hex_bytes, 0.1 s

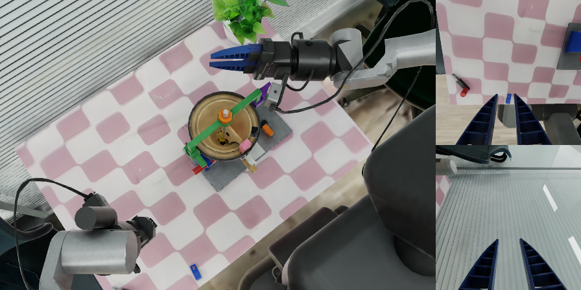R -3 800 394, -99 -9 -6, 9 -100 0, 33. L -170 930 29, 8 99 12, 71 -14 69, 24. Camera 1120, 0 97 25, 100 0 0

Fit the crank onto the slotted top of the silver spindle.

800800800800800800AD88047048B181879C72BC74
